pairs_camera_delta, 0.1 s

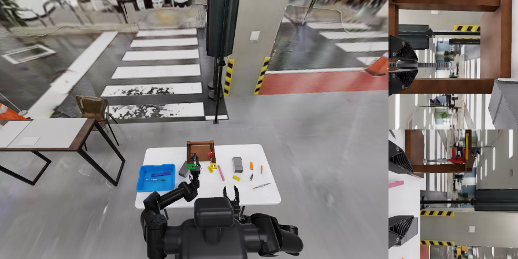R 272 438 1206, -1 -76 65, 100 -3 -2, 65. L 5 237 1340, -3 -65 76, -100 5 1, 13. Camera 1376, -3 -65 -76

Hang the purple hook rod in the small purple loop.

R: position x=+0 y=+0 z=+0 rotation rx=+0.0 ry=+0.0 rz=-0.1 grip=+1 | L: position x=-10 y=+2 z=+1 rotation rx=+0.0 ry=-0.4 rz=-0.3 grip=-13
